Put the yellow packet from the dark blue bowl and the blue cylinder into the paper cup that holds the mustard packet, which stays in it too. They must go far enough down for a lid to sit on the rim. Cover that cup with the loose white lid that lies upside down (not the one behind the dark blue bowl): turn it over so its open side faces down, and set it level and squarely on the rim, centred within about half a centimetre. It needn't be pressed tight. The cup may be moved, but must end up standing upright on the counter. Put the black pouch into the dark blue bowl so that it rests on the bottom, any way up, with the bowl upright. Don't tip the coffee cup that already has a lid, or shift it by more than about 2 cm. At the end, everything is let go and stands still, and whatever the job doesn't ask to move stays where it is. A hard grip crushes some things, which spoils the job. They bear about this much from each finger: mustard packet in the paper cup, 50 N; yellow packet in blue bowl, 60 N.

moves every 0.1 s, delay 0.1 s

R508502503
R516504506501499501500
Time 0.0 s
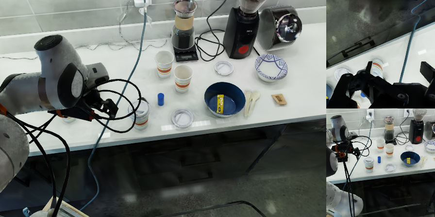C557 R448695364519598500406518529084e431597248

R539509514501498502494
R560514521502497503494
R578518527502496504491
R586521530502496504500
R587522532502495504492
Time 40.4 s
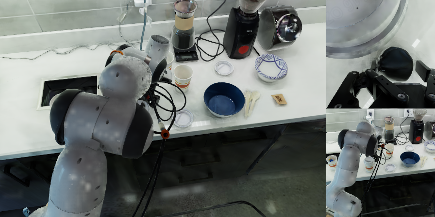C557 R475743408477596482426494567071e469621317

R503497492502501498460
R503497492502501498460
R503498492502501498460
R501499492501500499460
R499500494500500499460
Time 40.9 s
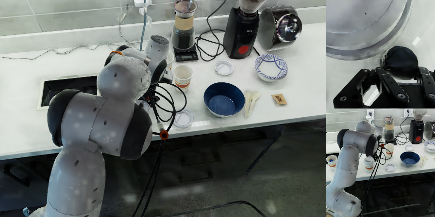C557 R476742408478596484427494568045e468619316

R498501497
R498501500
R499502502
R499501502
R500501502
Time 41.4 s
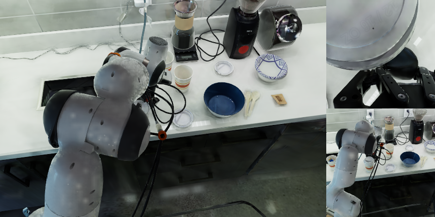C557 R476742406479596484426495568045e467618314

R500501502
R500501502
R500501502
R500501502
R500501502
R500501502
R500501502
R500501502
R500501502
R500501502
R500501502
R500500503
R500500502
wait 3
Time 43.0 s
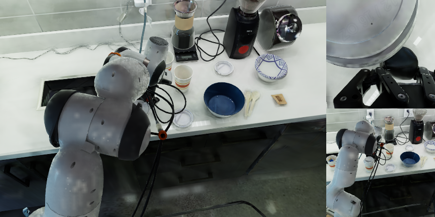C557 R476742406479596484427495568045e467618315

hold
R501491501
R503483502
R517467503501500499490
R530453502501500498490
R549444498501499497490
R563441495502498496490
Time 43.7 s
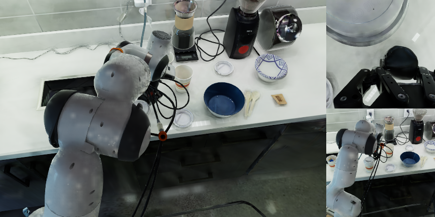C557 R480737409480597486427494569045e467618314

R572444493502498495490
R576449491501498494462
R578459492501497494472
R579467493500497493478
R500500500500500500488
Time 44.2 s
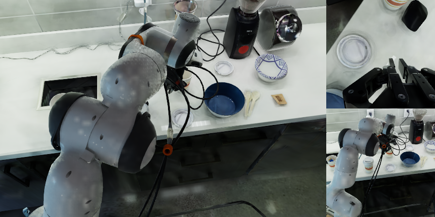C557 R505717410484598492428494570012e471615309

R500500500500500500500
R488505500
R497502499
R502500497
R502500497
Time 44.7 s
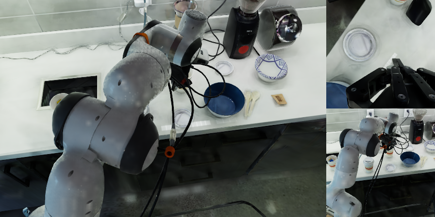C557 R511714410485599493428494569000e472616309

R502500497
R498501497499501500514
R494502497497500501506
R483506497494500503519
R472509497491500506511
R464511498488500508531
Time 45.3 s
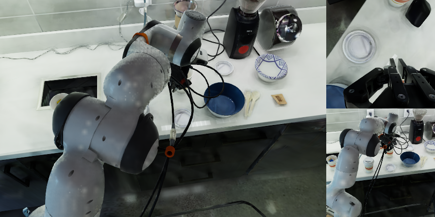C557 R510715410485598492428494570009e472616310

R459512501486500509522
R458512503486500510533
R458512505486500510524
R460513504486501510532
R461513504486501510524
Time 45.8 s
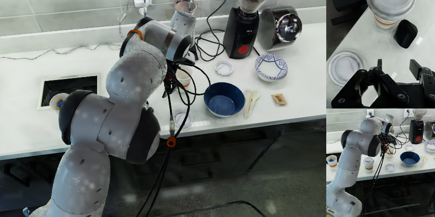C557 R494720408474593476428498570057e473622316

R467512503487501509523
R472511503489500508514
R480510501492500506505
R486509499494501504500
R492504499496501503500
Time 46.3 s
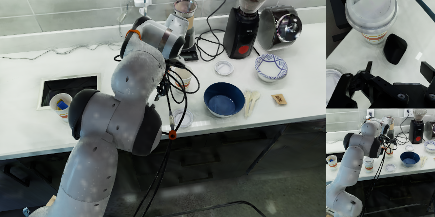C557 R483726408466587464428500570084e473631324

R495499499497501502500
R496496500
R496495500
R496495500
R496496500
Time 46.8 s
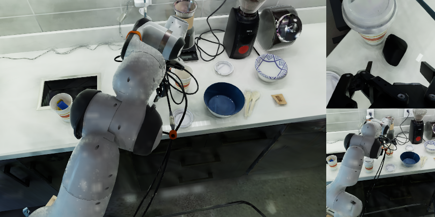C557 R482727408465586463429501570084e474632325

R497497501
R498499501
hold
hold
hold
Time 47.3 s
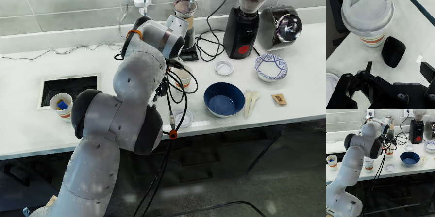C557 R481726408464585462429501570084e474633325

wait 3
R496505497500499500500
R492510494
R486519489500497500500
R482528484501497499500
R482534482502497499500
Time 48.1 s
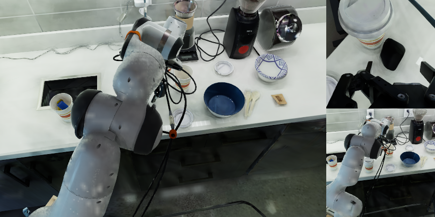C557 R479728407463584460428501570084e474633325

R484535480502497499500
R488528480502498499500
R492522481503498498500
R495514484503498498500
R497509486503498498500
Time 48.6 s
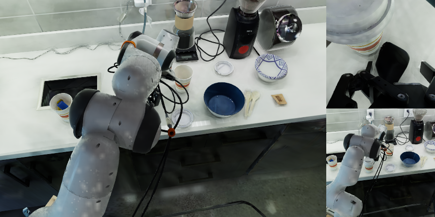C557 R473740404463583459428502569084e473633326

R499503489503498498460
R500500491504498498460
R501499492504498498460
R501499492504498499460
R501500492503498499460
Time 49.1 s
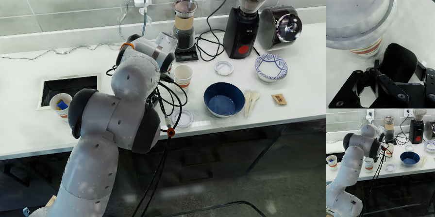C557 R472742402463584459428502569062e472632325

R501500492503498499460
R501501491502498499460
R500502489501499500460
R500505489499499500460
R500506491
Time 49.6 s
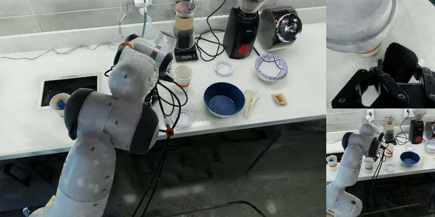C557 R472740402465586462427500568051e472629323

R500505495
R501503499
R501501502
R501500502
R501500503
R501500503
R501500503
R501500503
R501500503
R501500503
R500501502
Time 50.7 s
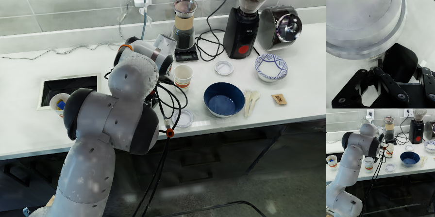C557 R472741400465585461427501568051e472629323

hold
hold
hold
hold
hold
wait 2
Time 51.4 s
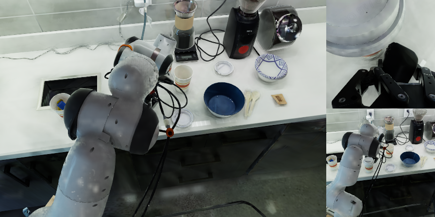C557 R472742401465585461427501568050e472629323

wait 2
R505494504
R509489510
R524475517502500498490
R537463522505500495490
R551452519507500493490
